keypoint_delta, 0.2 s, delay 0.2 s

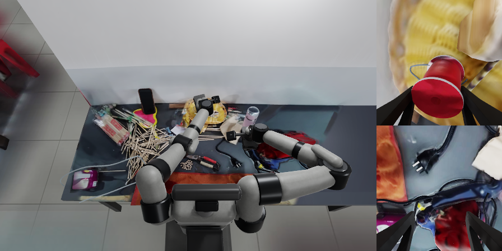R 269 1042 486, 0 100 0, 1 0 100, 58. L 47 1142 785, -5 92 39, 25 39 -89, 49. Camera 1221, -2 87 50, 100 2 0

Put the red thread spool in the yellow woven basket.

R500500500500500496500500505 L506501497506506492491493515
